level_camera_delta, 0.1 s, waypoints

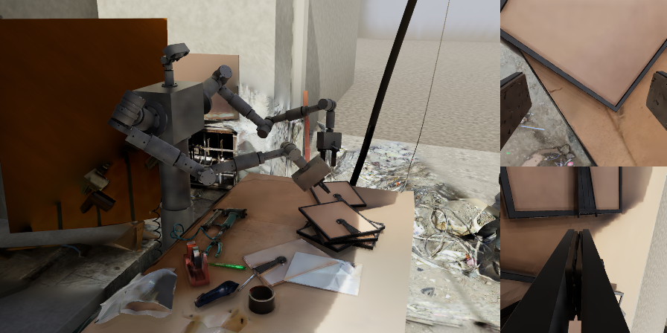R 338 765 1798, 64 73 23, 75 -66 -1, 0. L 394 757 2112, -4 96 -27, -73 -21 -66, 78. Camera 875, 0 34 94, 100 0 0

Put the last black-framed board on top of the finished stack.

R501499511499498500501 L503501513500502500499
